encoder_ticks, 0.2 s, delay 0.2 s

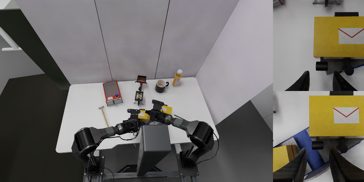R joints 50 97 -59 -34 53 89, 286 -126 136, 43 -17 -89, -35 -94 1, 31. L joints -65 97 -60 34 47 -76, 237 32 133, 46 -5 -89, -15 -99 -2, 31. Camera -127 34 1072, 55 -3 -84, -5 -100 0
2618,3155,1379,1663,2656,3059,31,1312,3154,1369,2439,2581,1179,31

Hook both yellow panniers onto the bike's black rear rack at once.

2620,3146,1371,1674,2670,3045,32,1311,3145,1356,2430,2591,1187,32
